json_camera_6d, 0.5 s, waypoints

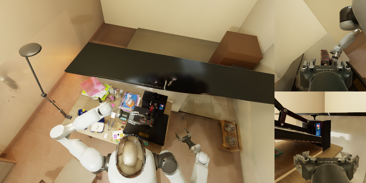R 409 374 1283, -40 -59 71, 91 -32 25, 102. L 51 214 986, 96 28 3, -28 96 9, 53. Camera 1455, 1 -56 -83
{"right": {"position": [0.409, 0.374, 1.283], "rotation": [-0.084, -0.743, -0.664, 0.914, -0.323, 0.246], "gripper": 0.102}, "left": {"position": [0.051, 0.214, 0.986], "rotation": [0.001, 0.093, -0.996, -0.282, 0.955, 0.089], "gripper": 0.053}}

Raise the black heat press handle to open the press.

{"right": {"position": [0.409, 0.374, 1.283], "rotation": [-0.084, -0.743, -0.664, 0.914, -0.323, 0.246], "gripper": 0.102}, "left": {"position": [0.066, 0.142, 0.975], "rotation": [0.041, -0.070, -0.997, -0.302, 0.950, -0.079], "gripper": 0.052}}
